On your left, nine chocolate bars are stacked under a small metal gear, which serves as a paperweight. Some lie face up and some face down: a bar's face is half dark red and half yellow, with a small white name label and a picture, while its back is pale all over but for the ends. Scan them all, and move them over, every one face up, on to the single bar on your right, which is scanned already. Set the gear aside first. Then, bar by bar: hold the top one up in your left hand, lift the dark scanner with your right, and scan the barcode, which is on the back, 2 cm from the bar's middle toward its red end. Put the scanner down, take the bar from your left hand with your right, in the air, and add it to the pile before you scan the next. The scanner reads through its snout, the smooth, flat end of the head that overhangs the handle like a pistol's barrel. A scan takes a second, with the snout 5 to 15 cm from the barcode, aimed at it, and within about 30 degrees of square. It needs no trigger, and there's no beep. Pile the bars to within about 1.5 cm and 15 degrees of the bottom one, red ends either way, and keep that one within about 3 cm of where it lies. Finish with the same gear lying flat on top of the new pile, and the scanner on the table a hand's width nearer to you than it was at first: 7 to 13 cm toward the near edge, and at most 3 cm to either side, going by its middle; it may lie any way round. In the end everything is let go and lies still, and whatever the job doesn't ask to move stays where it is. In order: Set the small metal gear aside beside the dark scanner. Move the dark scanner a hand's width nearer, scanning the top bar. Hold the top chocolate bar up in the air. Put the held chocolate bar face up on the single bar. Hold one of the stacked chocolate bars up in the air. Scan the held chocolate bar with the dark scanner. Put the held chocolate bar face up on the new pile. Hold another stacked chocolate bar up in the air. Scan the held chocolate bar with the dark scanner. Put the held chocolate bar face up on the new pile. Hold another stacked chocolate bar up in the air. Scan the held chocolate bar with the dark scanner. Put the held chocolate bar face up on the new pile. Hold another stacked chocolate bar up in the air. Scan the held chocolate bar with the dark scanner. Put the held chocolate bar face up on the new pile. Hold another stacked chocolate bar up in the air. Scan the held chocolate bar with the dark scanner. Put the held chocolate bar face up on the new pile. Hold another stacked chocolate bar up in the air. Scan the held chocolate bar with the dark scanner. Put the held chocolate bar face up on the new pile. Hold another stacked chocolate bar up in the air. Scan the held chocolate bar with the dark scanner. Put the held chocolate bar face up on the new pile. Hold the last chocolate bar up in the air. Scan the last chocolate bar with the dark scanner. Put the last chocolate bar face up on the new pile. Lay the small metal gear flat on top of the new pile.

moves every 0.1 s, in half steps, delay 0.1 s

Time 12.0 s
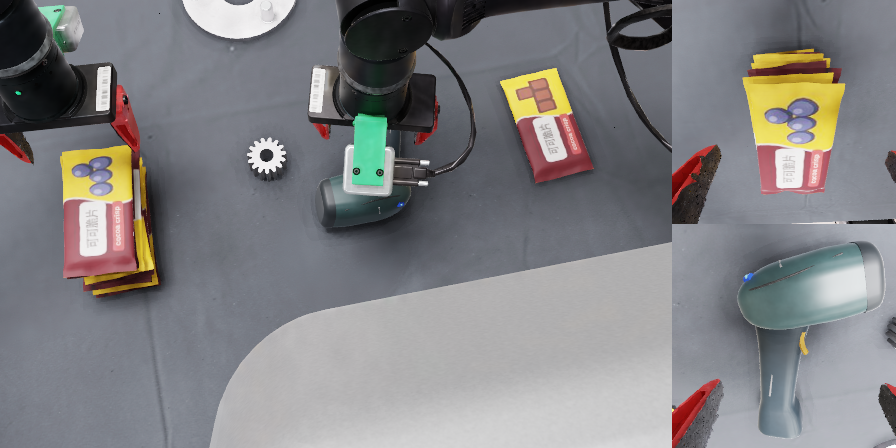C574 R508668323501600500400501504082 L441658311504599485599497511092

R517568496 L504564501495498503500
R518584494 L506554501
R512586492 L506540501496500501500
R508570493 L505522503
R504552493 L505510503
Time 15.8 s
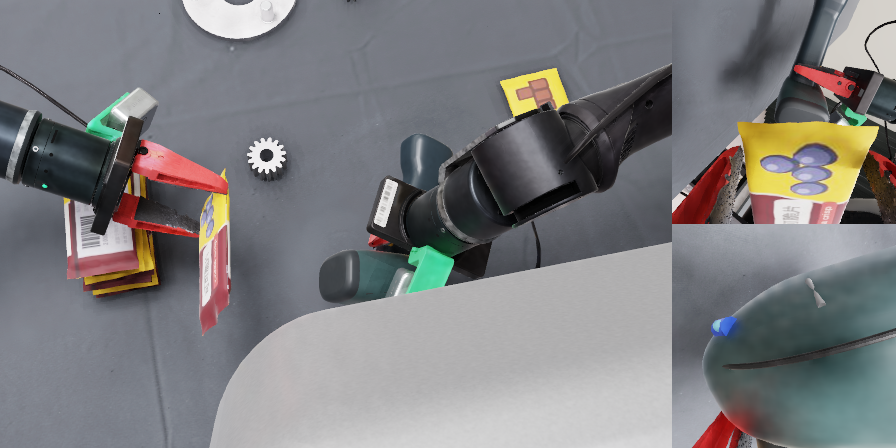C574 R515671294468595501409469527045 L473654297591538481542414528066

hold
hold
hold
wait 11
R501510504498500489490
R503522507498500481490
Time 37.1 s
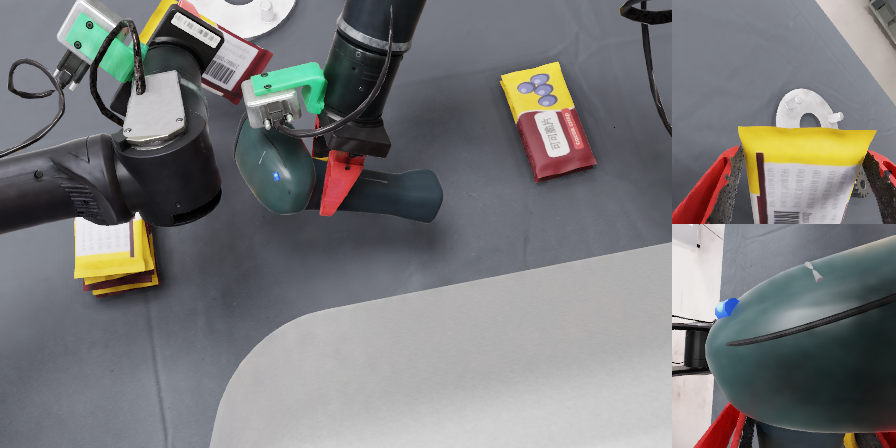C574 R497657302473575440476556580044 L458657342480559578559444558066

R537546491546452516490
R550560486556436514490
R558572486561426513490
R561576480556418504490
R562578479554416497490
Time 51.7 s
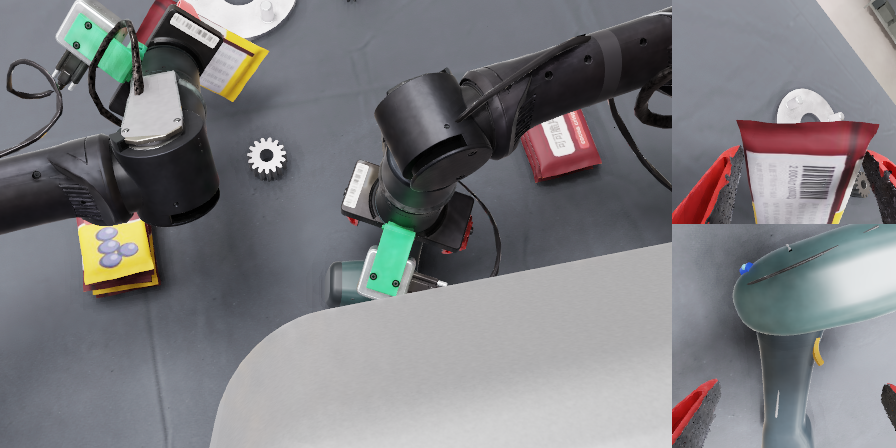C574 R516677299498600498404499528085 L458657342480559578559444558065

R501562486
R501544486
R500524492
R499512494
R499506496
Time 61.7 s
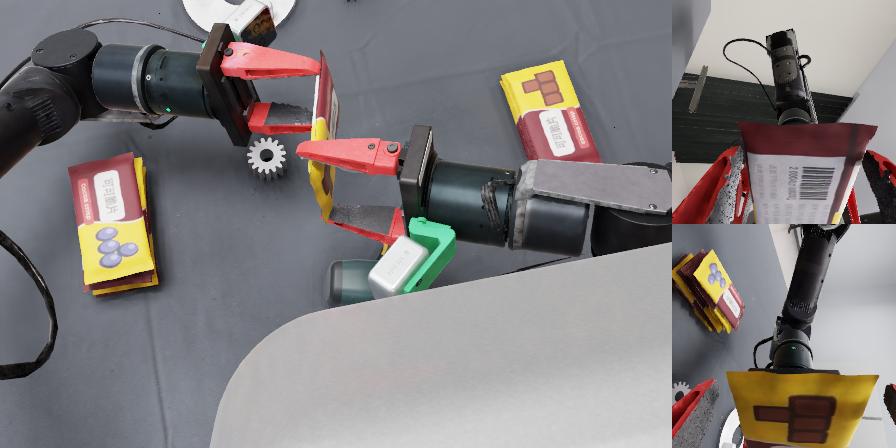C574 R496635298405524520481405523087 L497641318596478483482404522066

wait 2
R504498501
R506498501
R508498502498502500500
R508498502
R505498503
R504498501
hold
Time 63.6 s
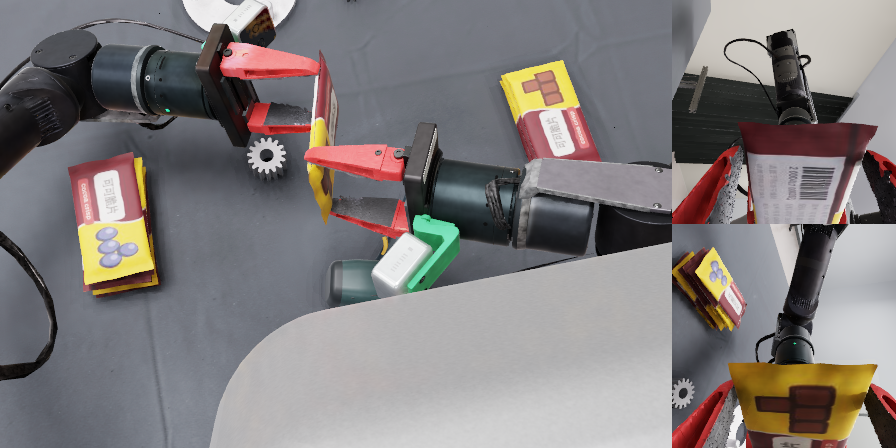C574 R497635299405524520481405525066 L497641318596478483482404522066

R500502500500500500460
hold
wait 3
L498500500500500500527
L498500500500500500527
L472508504500502502523
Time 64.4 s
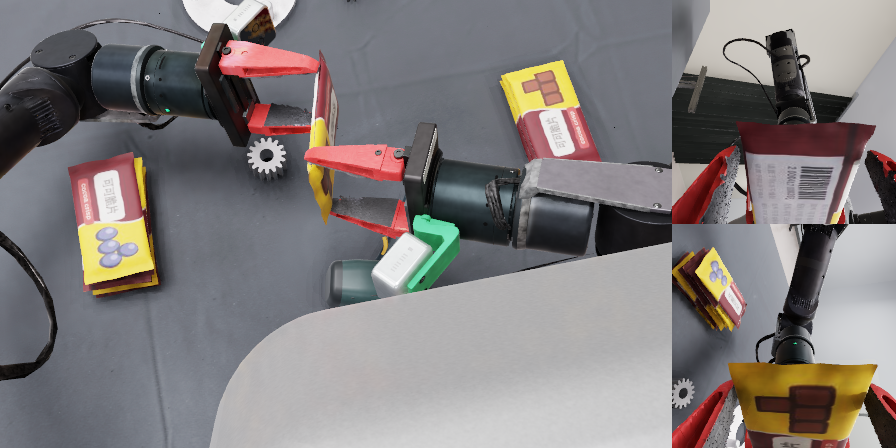C574 R497635299405524520481405525066 L497640318596478483482404523078

L449514508501502504505
R509504506503500495490 L439524507501502525500
R516508510504500489490 L441530500503508546500
R553526528513500468490 L427528497506510569500
R585540543523498448490 L411532495508510588500
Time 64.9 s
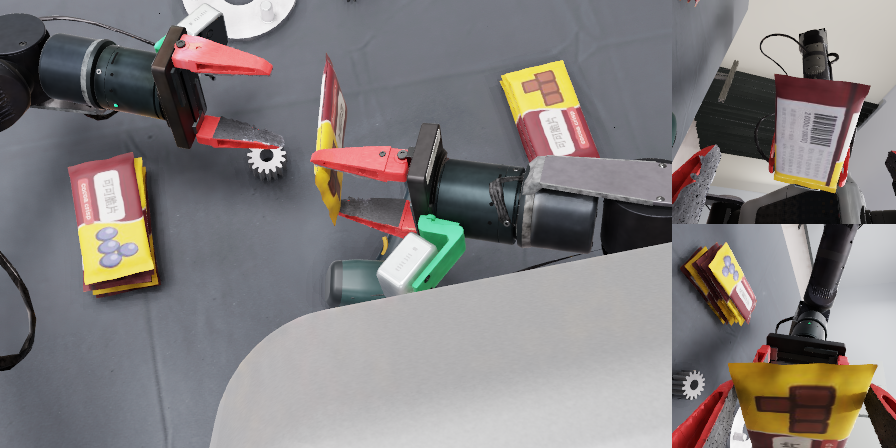C574 R499638299407531520473406523066 L484647318598499478505403524092

R616548562527496432490 L402532491510510594500
R630550571526492426490 L402532491512508595500
R634550574525488423490 L404532492513506593500
R633552576523486423490 L406532490515506593500
R630552573514482423490 L410532491517504594500
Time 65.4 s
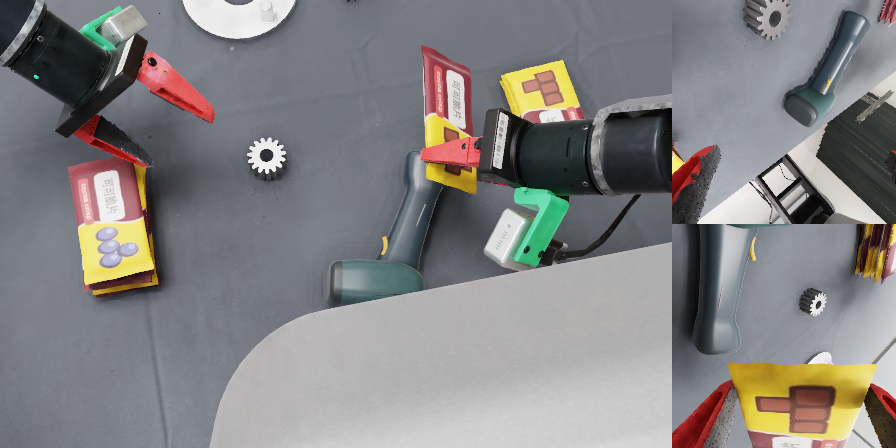C574 R529654311440577522421439497066 L461659315563573473578439517092

R627552568508478424490 L414530490515506591500
R611546563504478431490 L433522490514506570500
R595544551500478441490 L454516494511504552500
R555528530498484463490 L476510497508502528500
R525516516498494481490 L494504499504504509500
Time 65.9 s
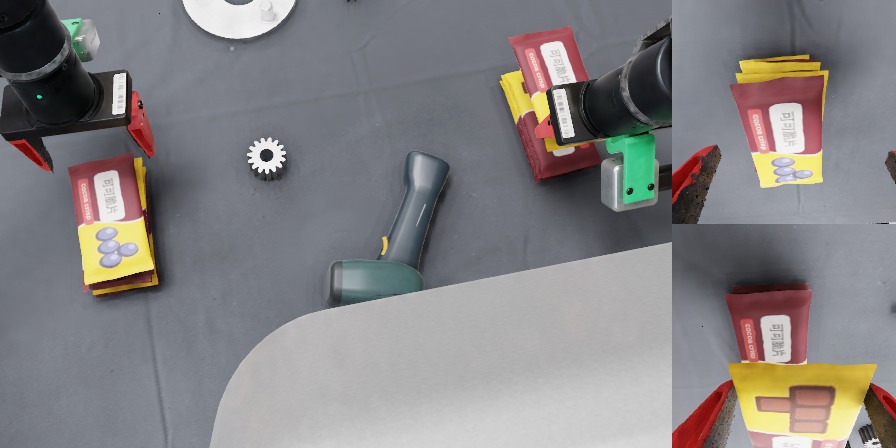C574 R558666327490597521403495476066 L443665313506598482599497513092

R505508503499498494490
R498504498
hold
hold
hold
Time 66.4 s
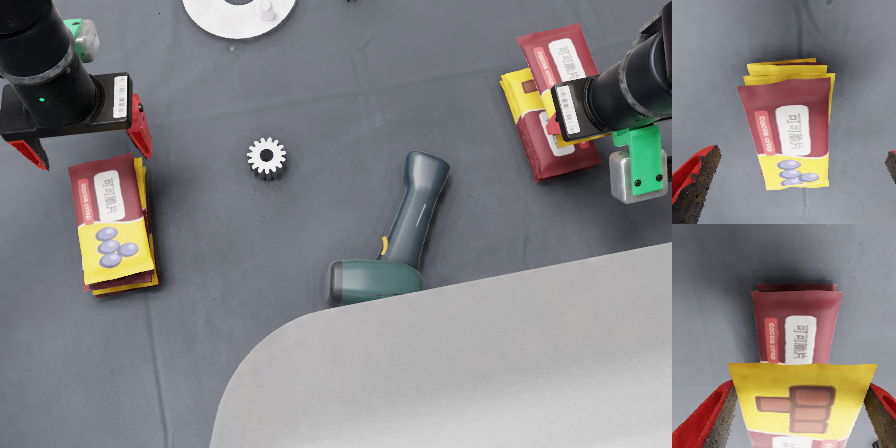C574 R561667328495598520403500474066 L442665313503598483599499512092

hold
hold
R498516500 L498516500500496502500
R498530500 L498530498500490502500
R498554498 L499550496498486500500
R498568498 L497560497498484500500
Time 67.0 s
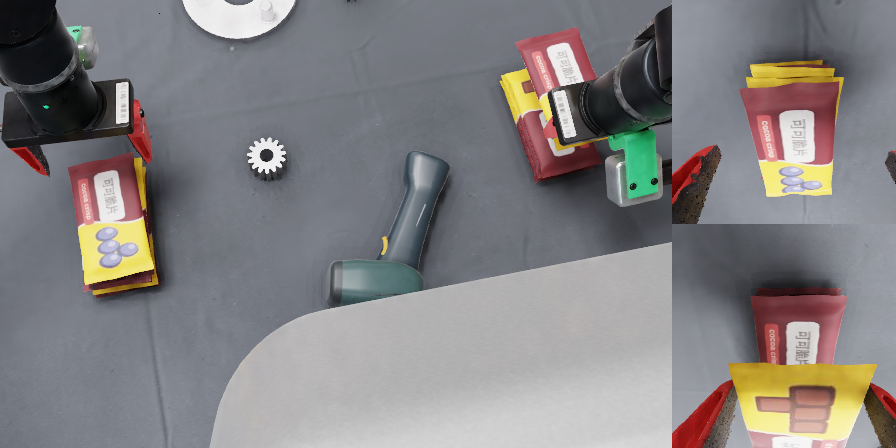C574 R561671328495598521403501474066 L442669312502598483599500515092

R499564494 L497552497498486500500
R499552494 L498538498500490500500
R497530495 L502520502500494500500
R498516498 L502508502
R496506499 L503502503
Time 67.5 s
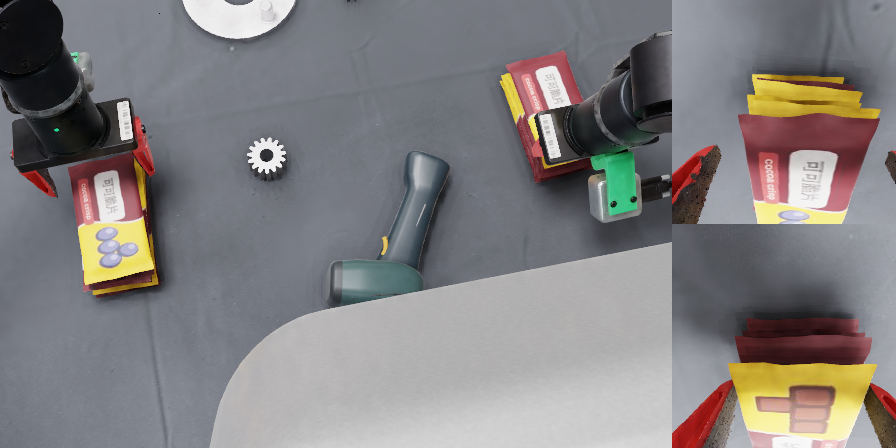C574 R561682328496598520403501474066 L440678311503598482597501524092

R498506498 L505502503
R498504498 L505502503
R498504498 L505502503
R498504498 L504502501
R498504498
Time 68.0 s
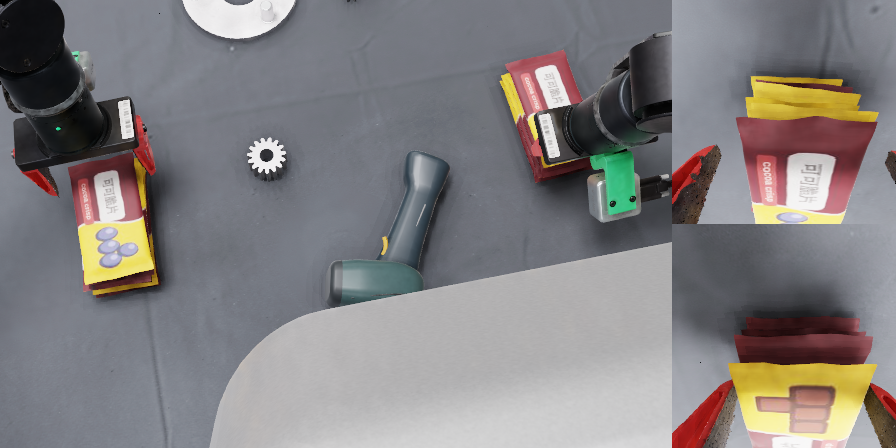C574 R561682328496598521403501474066 L440678312503598482597501524092

R498504498
R498504498
R498504498
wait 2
R498502498498498500521 L500500500500500500460
R500502498498498500521 L500500500500500500460
R500502498498500500517 L500500500500500500460
R501496504 L500500500500500500460
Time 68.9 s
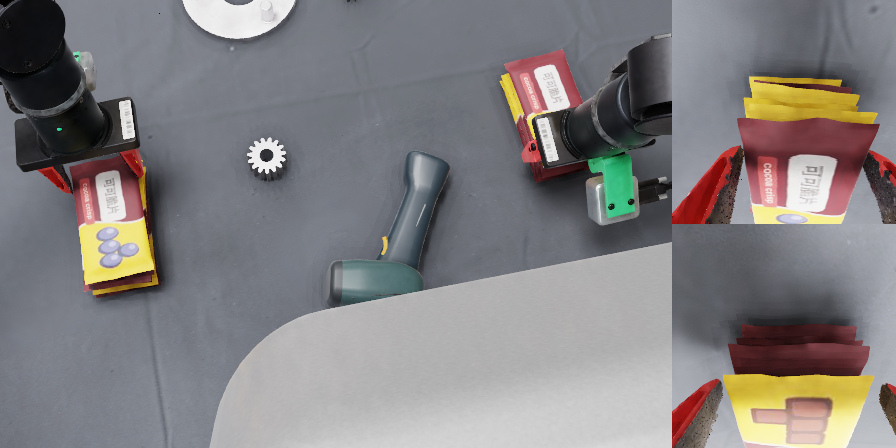C574 R560683327495598519404500473084 L440678312504598482597501524066

R501494504 L500500500500500500460
R501494504 L500500500500500500460
R500496502
R500496502 L500490500
R500496502 L500482500
R498474502 L507460497500500492490
R497452497500502500500 L516440493499500484490
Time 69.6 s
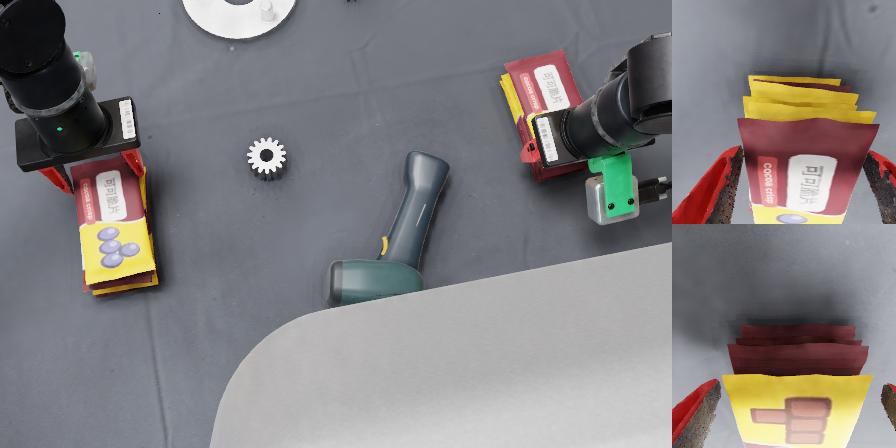C574 R560682327495598519404500474085 L441677311505598482597500524066

R467448483498512502500 L536436483499500457490
R442456467493520503500 L557444473498500432490
R398466439487526505500 L568446461495494417490
R373470424483532504500 L573446456495492409490
R357470414481532504500 L573452454497492411490
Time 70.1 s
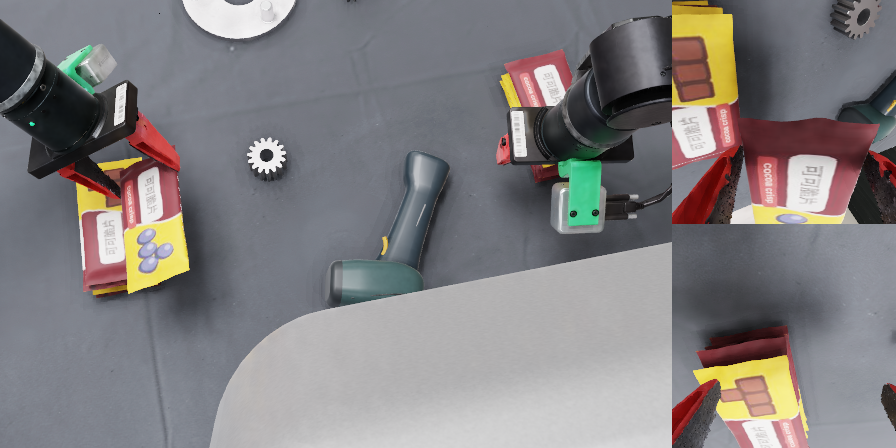C574 R549673319498599511400498496085 L458662306555581480583450524065

R351470411481534504500 L571458456498492416490
R365474422484530501500 L552470466497494438490
R380476429486524499500 L534482475496494460490
R418484452492514500500 L515492487498498481490
R453490471496504501500 L504494493499500494490
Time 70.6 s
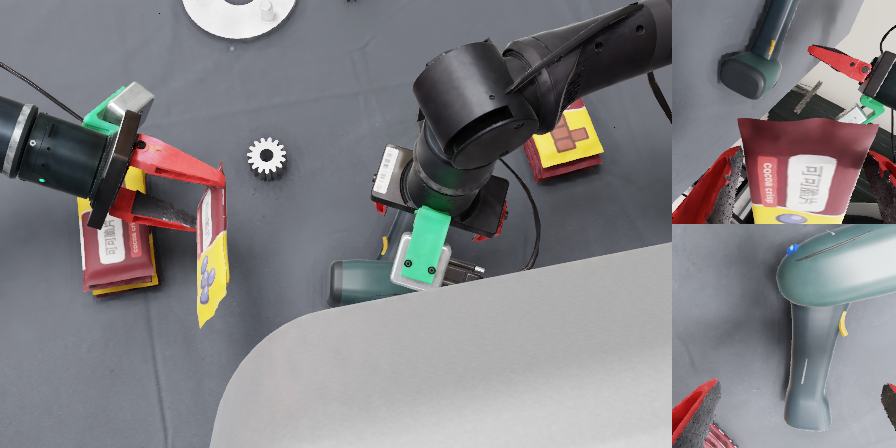C574 R520668300498600496404499527085 L473654298591539482542414528065

R482496490 L498496498
R494498499 L498496498
L497496497
L497496497
hold
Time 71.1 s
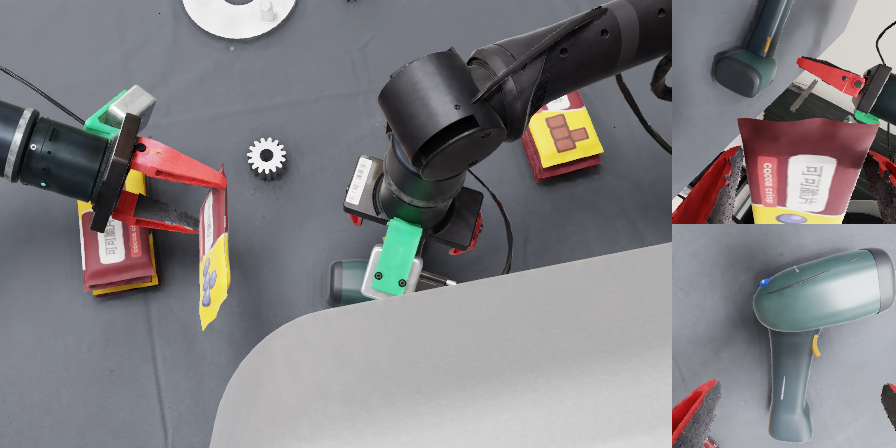C574 R517667297498600495404500528085 L473653298591537483541413529065

hold
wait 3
R500512500
R500526500
R500560498500500498500
R502590492
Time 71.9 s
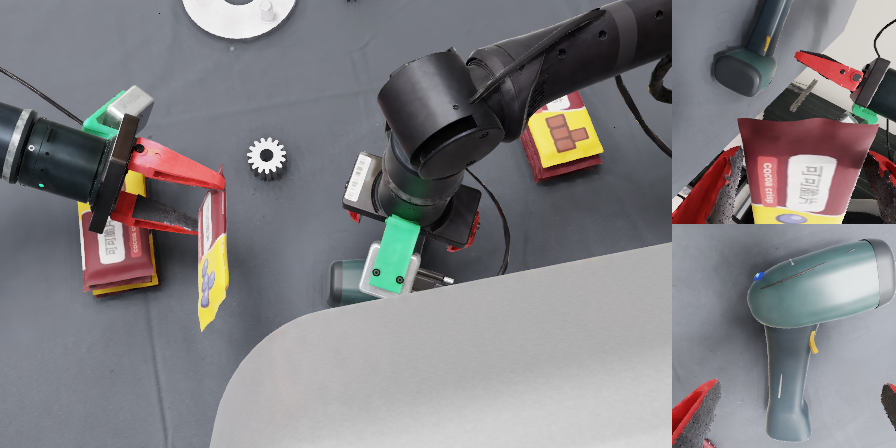C574 R516669299498600497404499529085 L473653297591537483541413528065

R503596484
R504588480495502497500
R501562484
R501542486
R498522489
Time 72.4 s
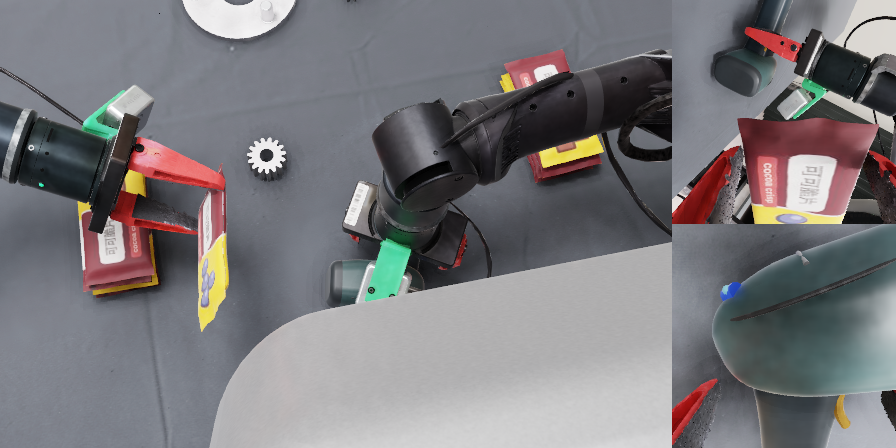C574 R517687298500600496405501530085 L473653297591537483541413528065

R499512494
R497506493
R499504496
R499504496
R499504496
R499502496
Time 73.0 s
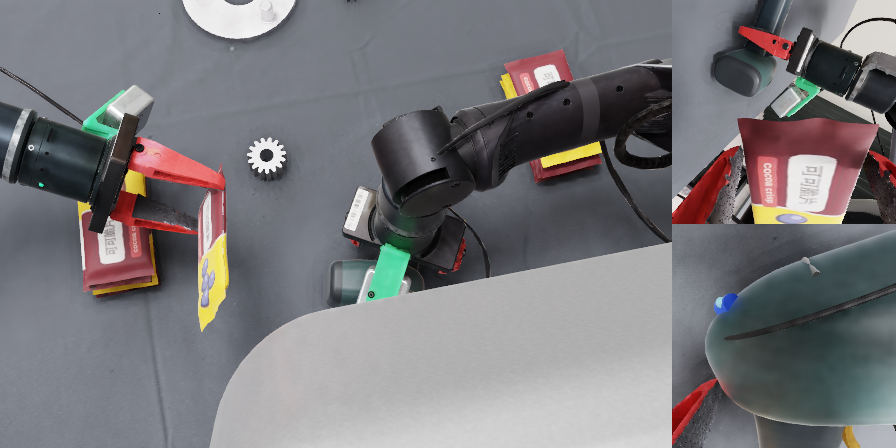C574 R517688298500600496405501530085 L473653297591537483541413528065

hold
hold
hold
R500500500500500500460
R500500500500500500460
R500500500500500500460
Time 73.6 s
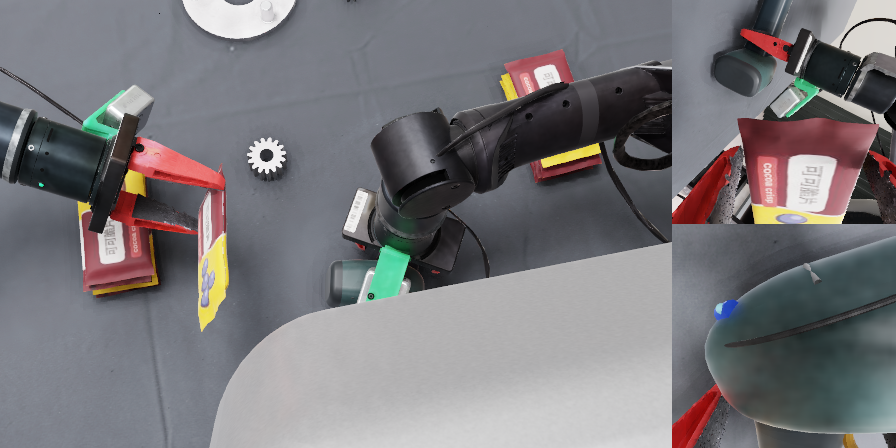C574 R517689297500600496405501530061 L473653297591537483541413528065

R500500500500500500460
R500500500500500500460
R500500500500500500460
R500500500500500500460
R500492500
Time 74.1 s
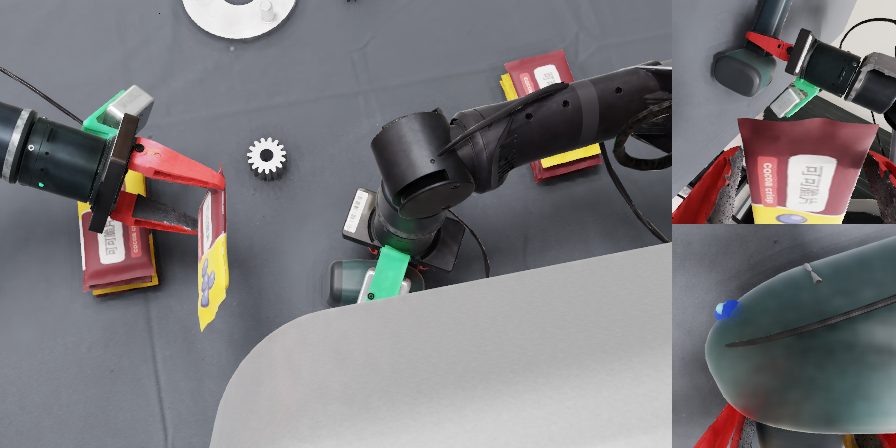C574 R517689297500600496405501530044 L473653297591537483541413528065

R498484500
R493454513503498515490
R487424522503496531490
R489418541507498542490
R496432554509502545490
R505460542506502528490
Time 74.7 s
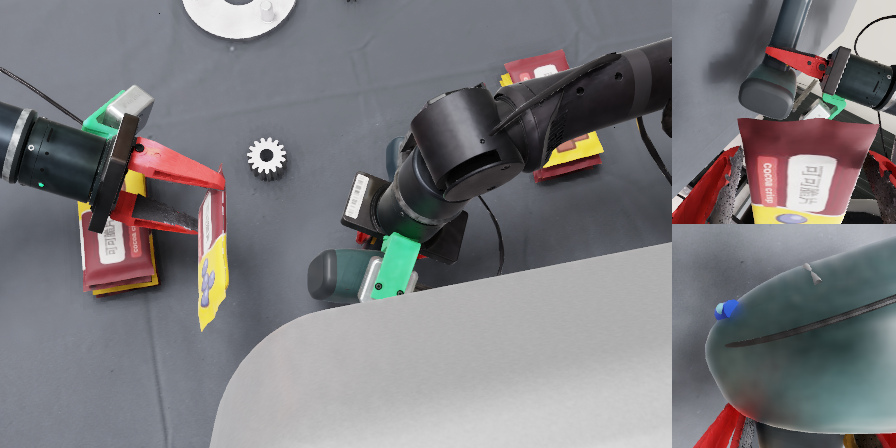C574 R512677298477597495406479527044 L473653297591537483541413528065

R513480527504502511490
R505490513
R499492506
R499492506
R499492506
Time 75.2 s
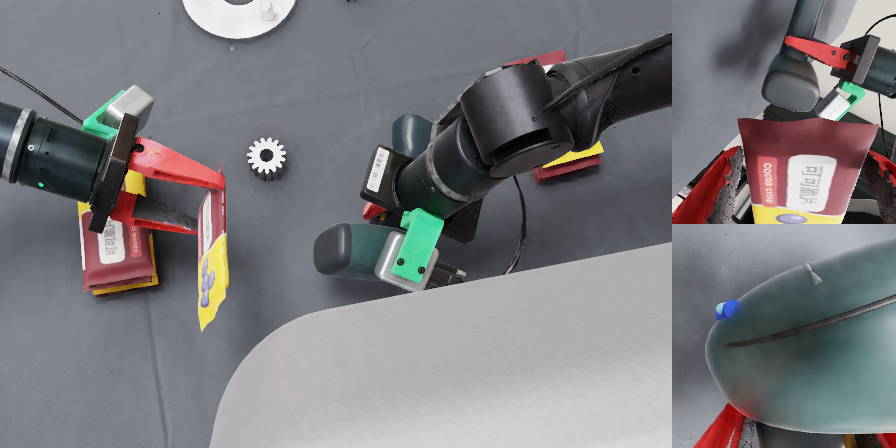C574 R513675302468595496408470527044 L473653297591537483541413528065

R499492506
R499494504
R500496502
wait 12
R503508497500502492490
R506516491500502482490
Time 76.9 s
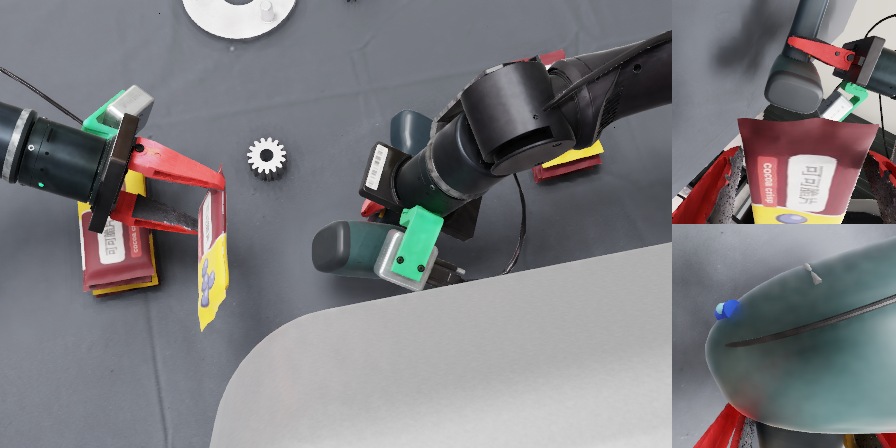C574 R513674303468595497408470527044 L473653297591537483541413528065

R513548478498502463490
R514574464494502450490
R505574458492500461490
R492562459492498478490
R497538477496498491490
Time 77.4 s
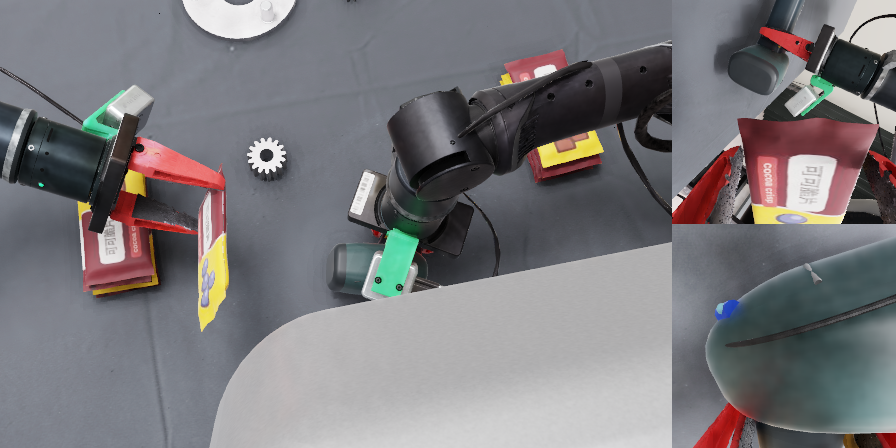C574 R517685300497600497404498530044 L473653297591537483541413528065

R500520490
R503508495
R505506497
R505506497
R505506497
R502504498
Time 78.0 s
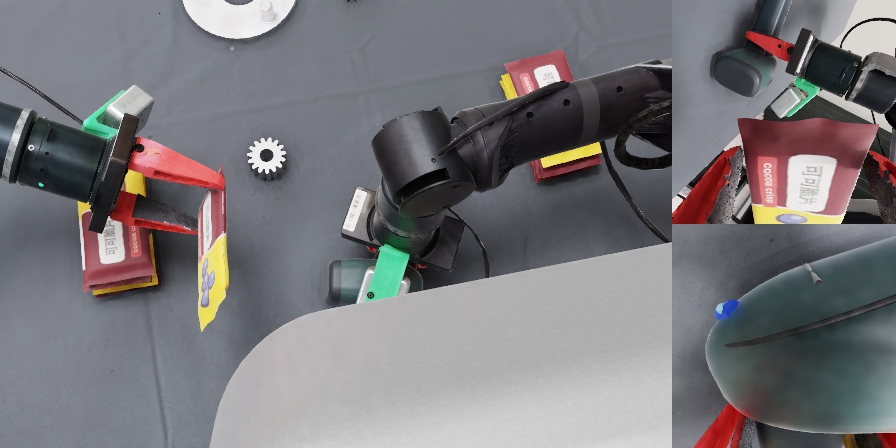C574 R517688298499600496404500529044 L473653297591537483541413528065

hold
hold
R500500498500500498540
R500500500500500498540
R498474500500500500538 L501506504499500506490
R500450500500500500518 L503514507496500511490
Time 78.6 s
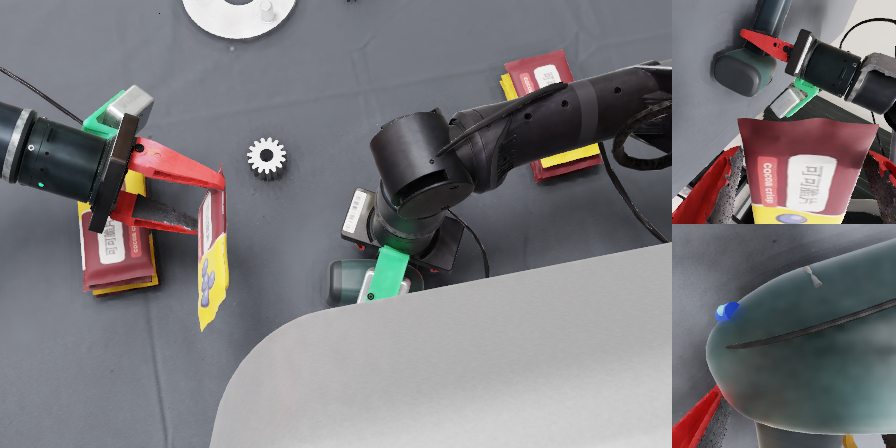C574 R517688297500600495404501529076 L473653298591537483541413529065

R498414508503494503500 L510540519490502537490
R497392516503490503500 L520562533485502560490
R483384531508464510500 L536562551484498576490
R470386545515440516500 L548558561483492586490
R447408538519420514500 L561542570487488587490
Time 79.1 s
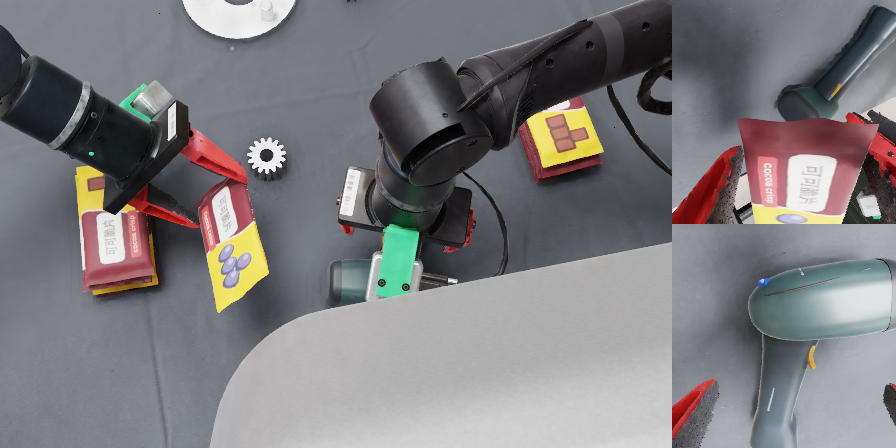C574 R514668299497600496400497509087 L473667304564573478574448543065

R426428529522408511500 L570528574488486585490
R420472509517422506500 L568510564492488566490
R425508496514440501500 L567502551495490550490
R451544491508468500500 L543498528498496528490
R472564488500488498500 L526498514500500510490
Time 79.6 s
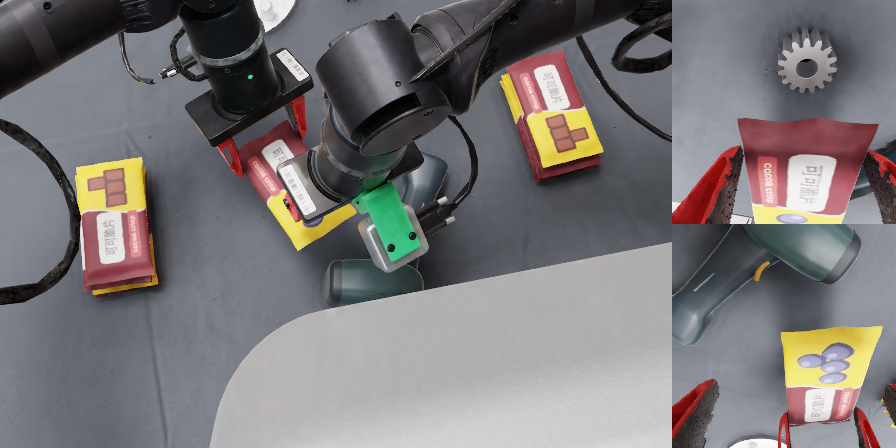C574 R499659305489599507416495446087 L484672319515596475582502557066

R490560490 L507500504
R497546493 L497502503
R501524496 L497502503
R501512496 L495502503
R500504498 L498500502
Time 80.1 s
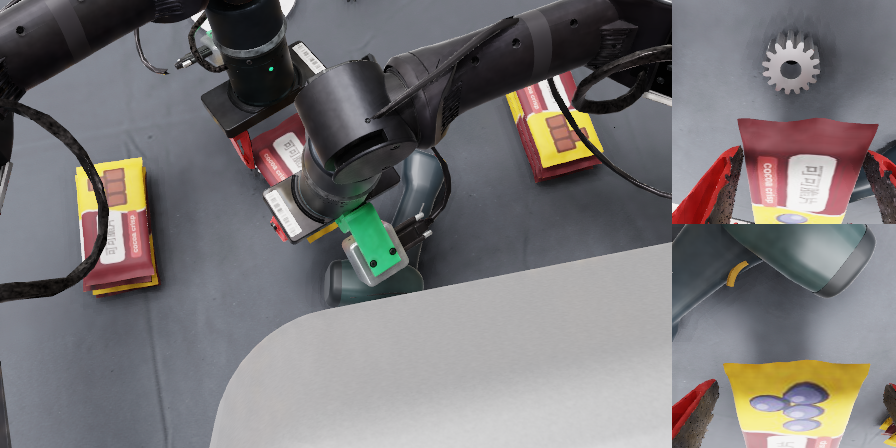C574 R497668304490599506418495443087 L486672320512596475582505557066

hold
hold
hold
R500502500500500500460
R500502500500500500460
R500500500500502500460
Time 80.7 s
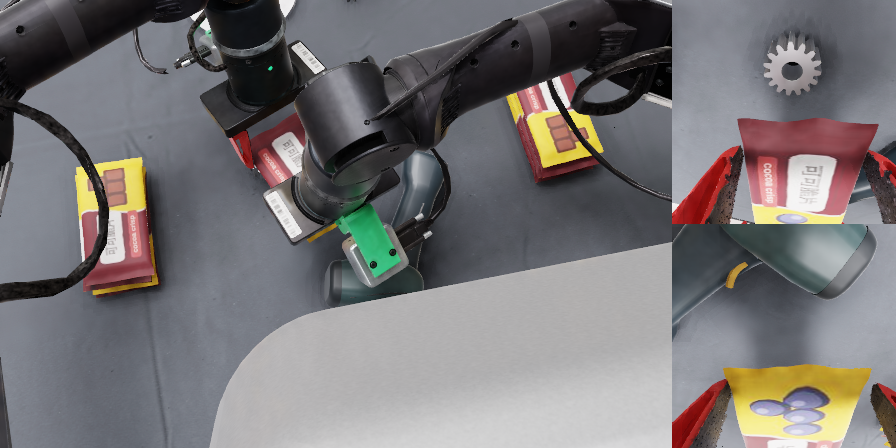C574 R497669304490599506418495443069 L485672320512596475582505557066

R498500500500500502460
R498500500500500502460
R500500500500500500460
hold
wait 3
L500498500500500500527
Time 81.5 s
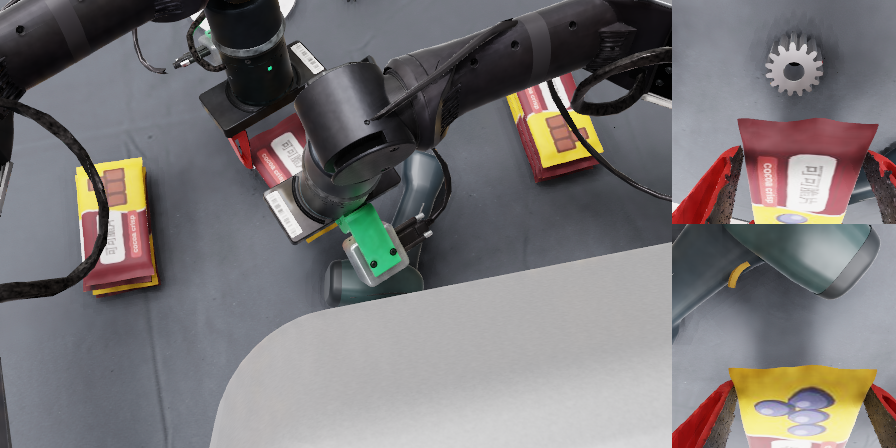C574 R497669304490599506418496443065 L485672320512596475582505557066

L500498500500500500527
L495476505502502500523
L490456508500502500505
R508498502500502500490 L460456506504506499500
R517498506 L433470498506512499500
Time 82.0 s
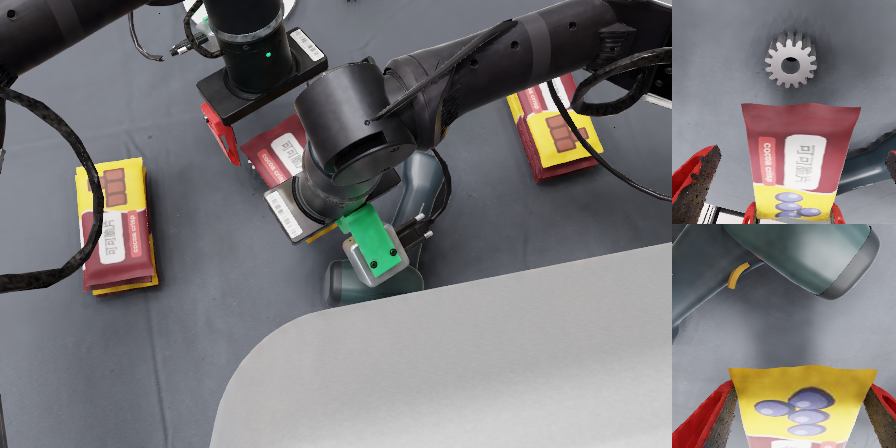C574 R497669304490599506418495443065 L485667321512596476583504556092

R555498520502508498490 L383494481508520500500
R592496536505514497490 L355510471510526500500
R630494552507520495490 L340518464508526500500
R652494563507524495490 L339522459506526501500
R661492567509526496490 L369522462503522503500
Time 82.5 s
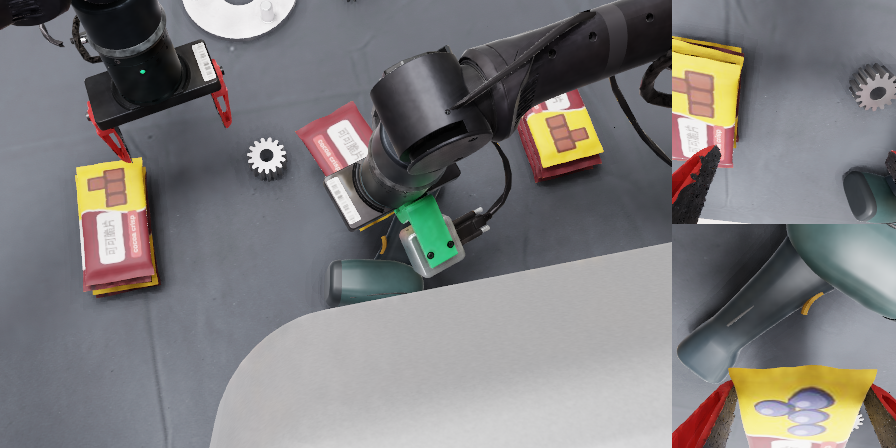C574 R513669308492599508414497450065 L458665317507598481594499535092

R663488572511526498490 L401518466502516502500
R659486569511526498490 L445512478500510502500
R659484569510528500490 L474508486
R637484558508524500490 L491506492
R618484550508520500490 L497504493
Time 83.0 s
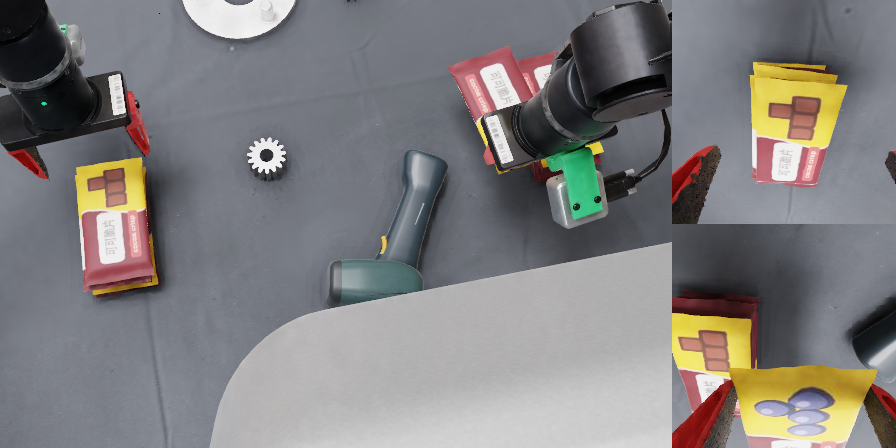C574 R548667322495599516406500467065 L441668313504598483597500525092

R573488532506512501490 L499504494
R537492518504508501490 L499504494
R512494509 L497504493
R503494505 L497504495
R499496504 L497502497
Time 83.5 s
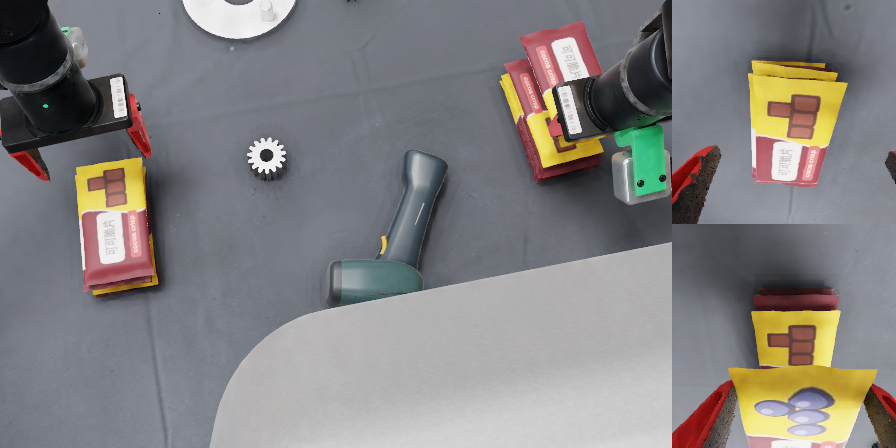C574 R561666327496598519403501474065 L441668312504598482597500524092

R499496504
R499496504
R499496504
R500496502
hold
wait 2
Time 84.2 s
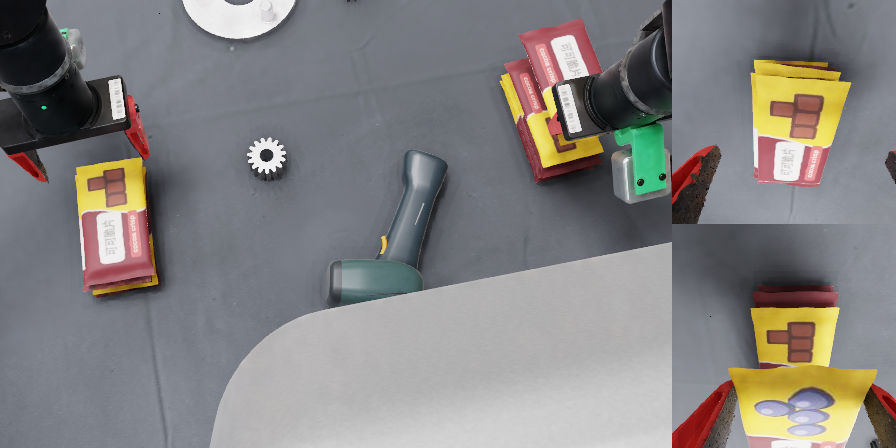C574 R560665327496598519404501474065 L441668312504598482597500524092

hold
R500514500 L502516500502502500500
R500528500 L502530500502504500500
R500554498 L506548499498508498500
R503574495 L508558502498508498500
R502568490 L509550504500506500500
R501556488 L512538503
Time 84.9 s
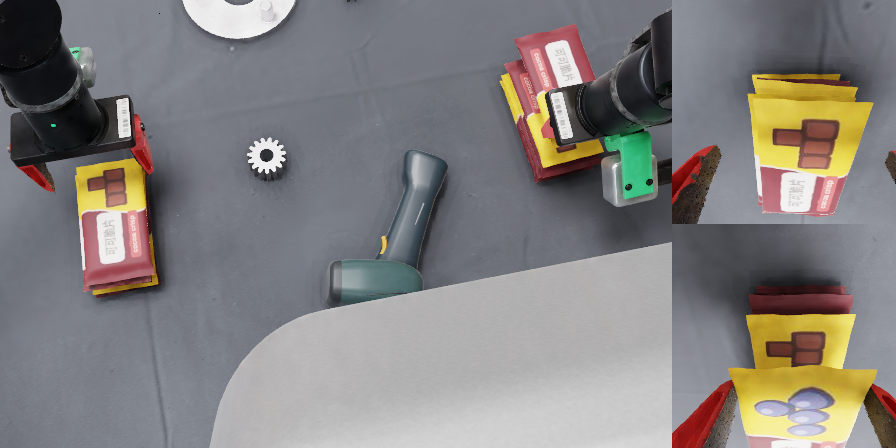C574 R561673329495598521403501474065 L440677311503598482598501519092

R500534492 L509518504
R499520494 L505506505
R499510496 L503502505
R499508496 L505502505
R498506498 L505500505
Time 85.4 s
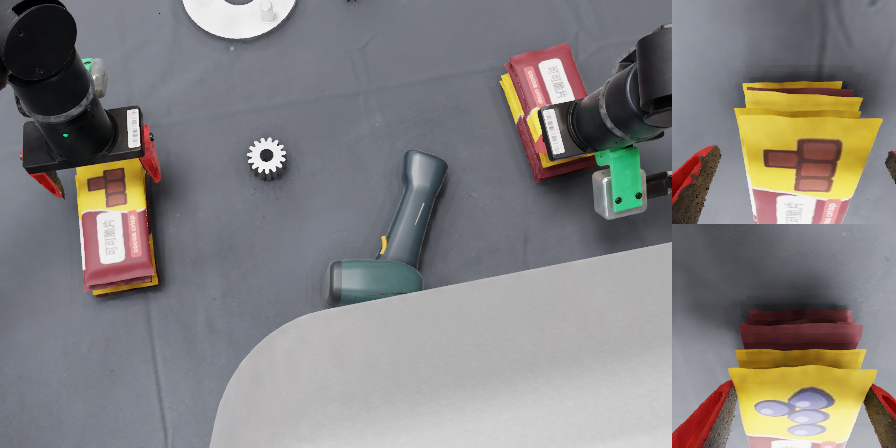C574 R561679328495598520403501474065 L441681311502598482598501518092

R498506498 L505500505
R499504496 L503500503
R501504496
R500504498
hold
hold
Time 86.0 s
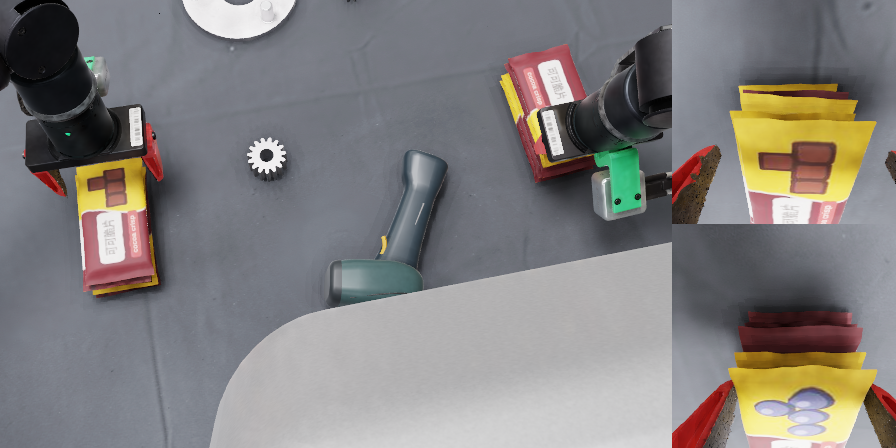C574 R561679328495598520403501474065 L441681312503598482598501518092

hold
R500502498500500500521 L500500500500502500460
R500500498500500500521 L500500500500502500460
R500500498500500500518 L500500500500500500460
L500500500500500500460
L500500500500500500460
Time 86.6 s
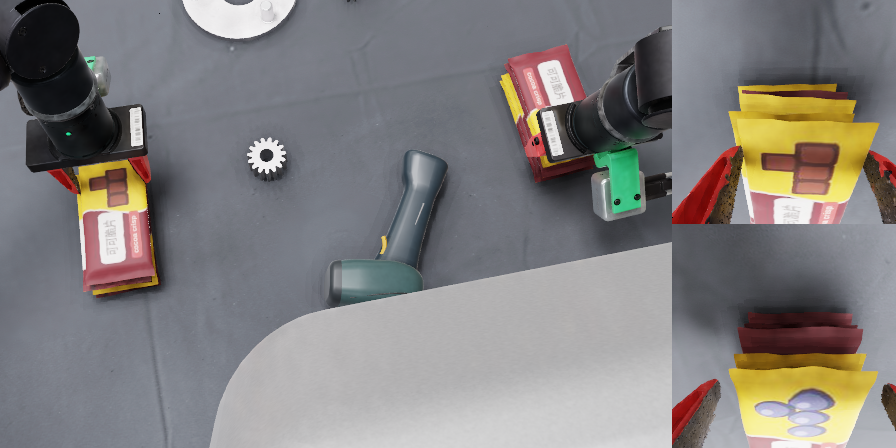C574 R561679328495598520403501474085 L441681312503598482598500518066

L500500500500500500460
hold
L500492500
R500498500 L500484500
R498476500 L507460495500500492490
R494454499 L516438493499500484490
R466450485496510501500 L534434483497496456490
R441458471491520502500 L555440473496494434490
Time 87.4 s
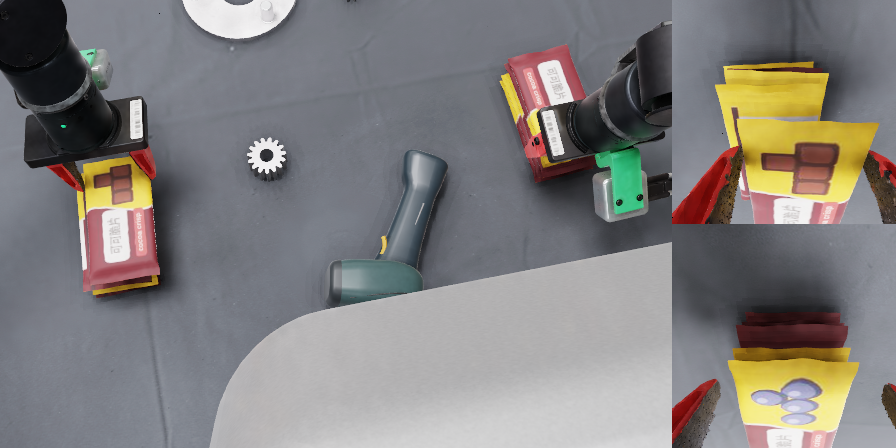C574 R560676326496598518403500477085 L446674310514597481598490517066

R398470443487528505500 L564442460493490419490
R371474425483532504500 L571440456493488410490
R355476414481532504500 L571444454492488412490
R349476414481532502500 L568452451492488414490
R363480424484528501500 L549466463493490437490
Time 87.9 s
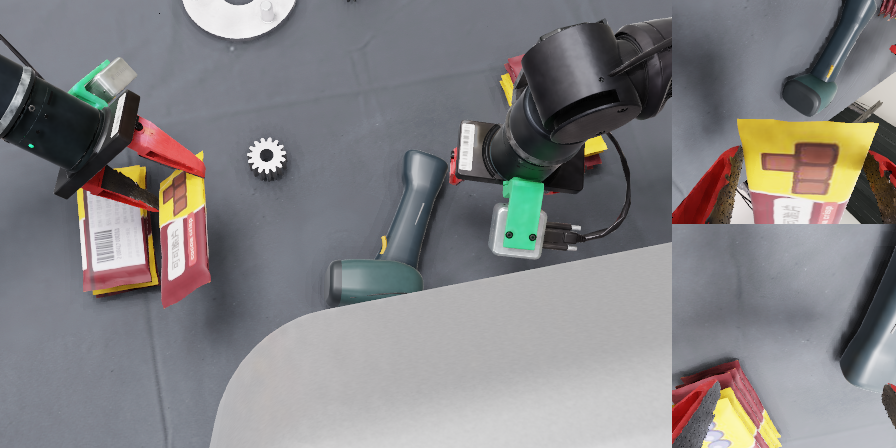C574 R537670310498600504401498512085 L467657302578560480563426524066

R378480429486524499500 L530480474492492459490
R420486452492514500500 L516490485496498481490
R452490475498504500500 L506496491499500494490
R481494492 L501496496
R492496500 L501496496
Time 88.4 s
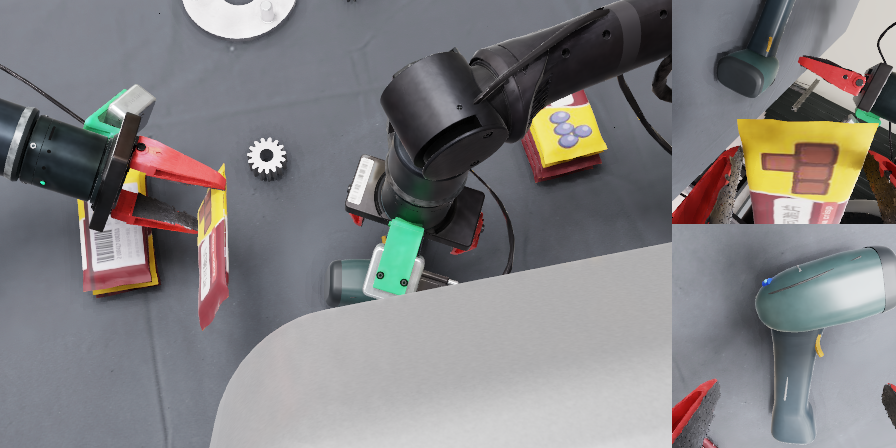C574 R517667298498600495404500528085 L473654298591538482542414528066

R498496502 L499496496
L499496496
L500498498
R502496502
hold
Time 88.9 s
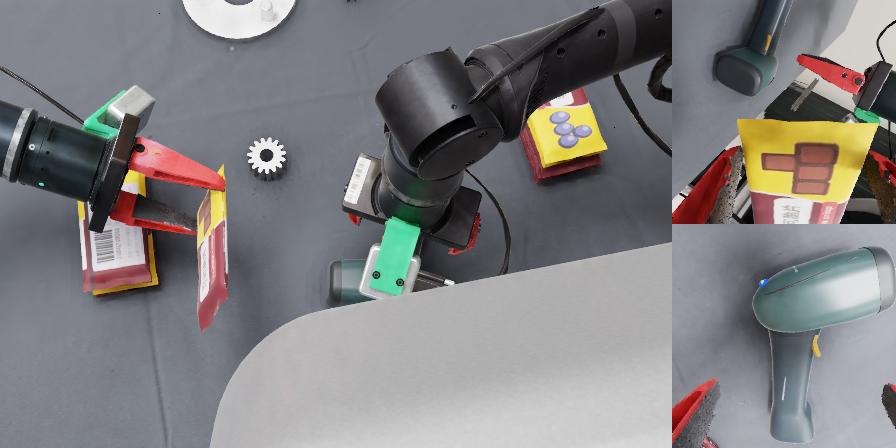C574 R517667298499600495404500528085 L473653297591537482541413528066

hold
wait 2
R500514500
R500526500
R500560498
R502590492
